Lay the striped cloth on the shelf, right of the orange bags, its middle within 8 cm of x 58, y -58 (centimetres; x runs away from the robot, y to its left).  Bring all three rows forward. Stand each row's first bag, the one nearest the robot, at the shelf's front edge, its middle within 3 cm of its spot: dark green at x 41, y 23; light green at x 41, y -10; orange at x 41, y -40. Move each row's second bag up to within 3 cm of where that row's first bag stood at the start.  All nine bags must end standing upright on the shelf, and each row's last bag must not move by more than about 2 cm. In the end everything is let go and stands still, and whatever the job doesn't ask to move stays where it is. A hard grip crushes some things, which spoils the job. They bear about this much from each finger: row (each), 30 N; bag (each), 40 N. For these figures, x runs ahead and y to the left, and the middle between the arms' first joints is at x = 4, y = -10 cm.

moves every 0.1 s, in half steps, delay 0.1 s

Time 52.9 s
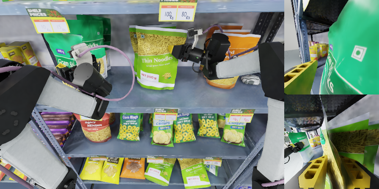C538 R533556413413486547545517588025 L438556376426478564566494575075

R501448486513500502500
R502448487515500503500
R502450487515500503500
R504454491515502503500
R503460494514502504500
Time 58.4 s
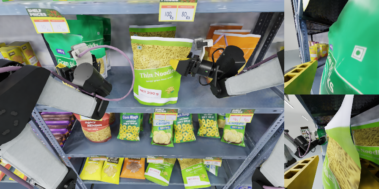C538 R530556383405482526524513596067 L438556376426478564566494575075

hold
R522502499503504501500
R545502498503506501500
R569502497505508502500
R580492493510510501500
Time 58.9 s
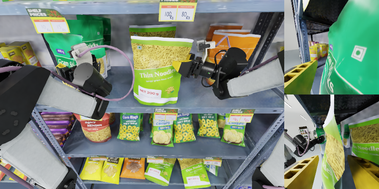C538 R539559385406483531529514595067 L438556376426478564566494575075

R564486488513506502500
R563486491513506500500
R566486496515508499500
R572494502512510498500
R555502529511510494500
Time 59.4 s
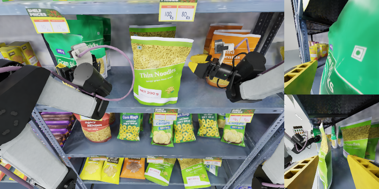C538 R553559386409482537536509593067 L438556376426478564566494575075

R530506554508508493500
R514502568510506492500
R495496578510506492500
R478496580510508492500
R470496583508510493500
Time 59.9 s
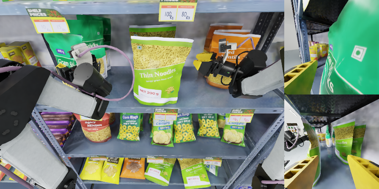C538 R557562398410485541540504591067 L438556376426478564566494575075

R457496585507510496510
R456496586505510497510
R458496582504512500506
R470494562503510501500
R476492552503510501510
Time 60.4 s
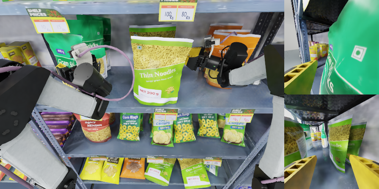C538 R548563411410487542542501591077 L438556376426478564566494575075

R477488546503508501510
R476484543504506503506
R475486538
R479488532
R481486528
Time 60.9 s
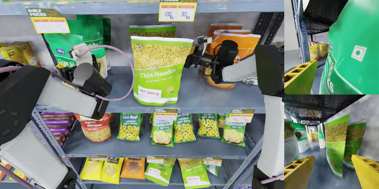C538 R545564418411487543543501590087 L438556376426478564566494575075

R482484526
R481484524
R483484523
R485486522
R489486517
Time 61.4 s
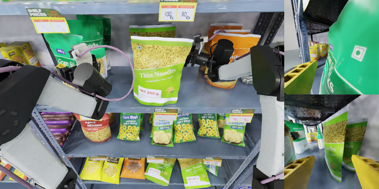C538 R543564421411487543543501590087 L438556376426478564566494575075

R492484514
R491482509
R491482509505502502500
R491482509505502502500
R491482509505502502500
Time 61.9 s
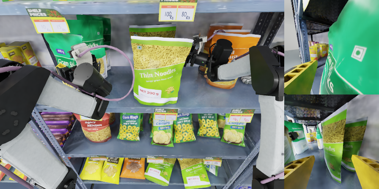C538 R542564422411487544544501590087 L438556376426478564566494575075

R494486506
R497494504
hold
hold
hold
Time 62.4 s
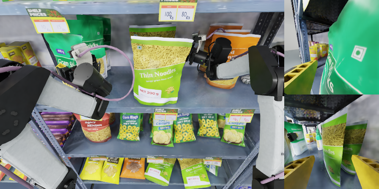C538 R542562422411486544545500590087 L438556376426478564566494575075

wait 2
R478498510503494501500
R457500521504488503500
R436502528502480504506
R428508526498476505506
R449508512496480502500
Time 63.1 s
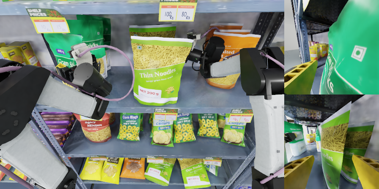C538 R533562428409483538539497592093 L438556376426478564566494575075

R459506509495478503500
R463502507496476502500
R468502508496476502500
R477510499493482499494
R485512490492486498494
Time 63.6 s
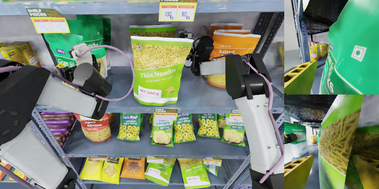C538 R526562432406481529530497595091 L438556376426478564566494575075

R493506488495490498488
R496502489495492498488
R497504490495494498488
R497504490496494497488
R496504493497496499488
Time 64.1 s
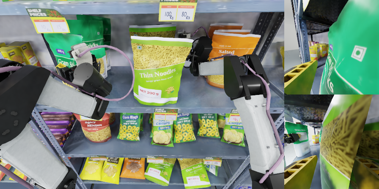C538 R526563431405481526527498596070 L438556376426478564566494575075

R497502495497496499488
R498502496497498499488
R499500498498500501488
R500500500500500500488
R500500500500500500491
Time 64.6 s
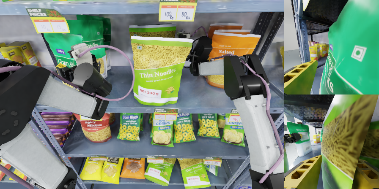C538 R526563430405482525525500597047 L438556376426478564566494575075

R500500500500500500495
hold
hold
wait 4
R500498500500500500494
R500498500500500500494
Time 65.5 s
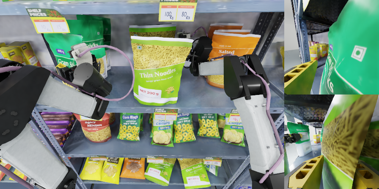C538 R526563430405482525525500597040 L438556376426478564566494575075

R500498500500500500493
hold
R500496500500502500494
R500496500500502500495
R500496500500502500493
